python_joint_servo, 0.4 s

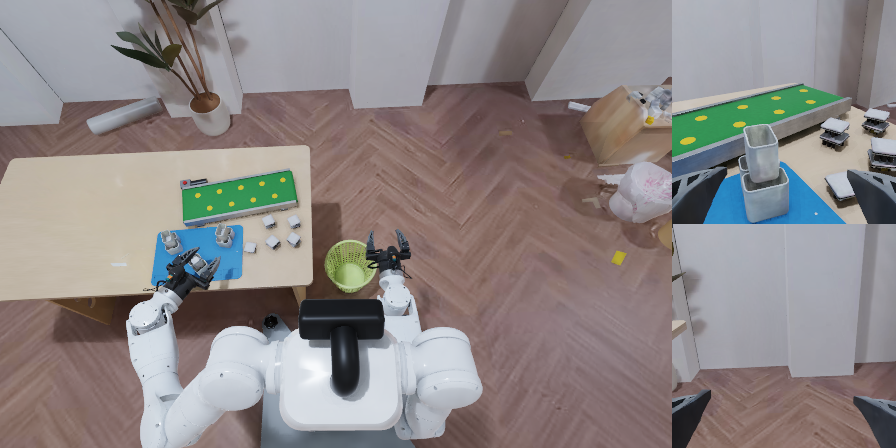R joints -110 -91 86 -100 0 -1 -1, 468 -156 71, 99 6 -15, 5 -100 -5, 85. L joints 121 -52 -119 -83 -37 -9 -53, 372 428 115, 87 -44 -21, -45 -89 -1, 73. Camera -83 3 1227, 46 1 -89, 0 -100 -1
right.servo_j([-1.928, -1.594, 1.495, -1.748, 0.003, -0.018, -0.014])
right.gripper.move(0.085)
left.servo_j([2.113, -0.912, -2.085, -1.451, -0.650, -0.159, -0.922])
left.gripper.move(0.073)

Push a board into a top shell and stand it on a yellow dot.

left.servo_j([1.945, -0.516, -1.970, -0.998, -0.630, -0.176, -1.321])
left.gripper.move(0.067)
